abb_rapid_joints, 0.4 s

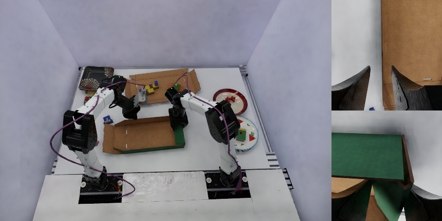R joints 34 118 86 -56 -4 29, 282 -80 25, -1 7 -100, 8 -99 -7, 43. L joints -15 105 82 -57 37 66, 331 145 95, -2 -62 -79, -99 -8 9, 34. Camera -158 4 953, 51 -2 -86, -3 -100 1
T_ROB_R: MoveAbsJ [34.2,118.3,85.7,-55.6,-3.9,29.4], vmax, fine, tool0;
T_ROB_R: g_MoveTo 43.1;
T_ROB_L: MoveAbsJ [-14.6,105.4,81.5,-57.1,37.0,66.4], vmax, fine, tool0;
T_ROB_L: g_MoveTo 33.7;

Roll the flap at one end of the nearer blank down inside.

T_ROB_R: MoveAbsJ [34.6,118.7,86.9,-56.2,-4.0,30.4], vmax, fine, tool0;
T_ROB_R: g_MoveTo 42.2;
T_ROB_L: g_MoveTo 34.1;
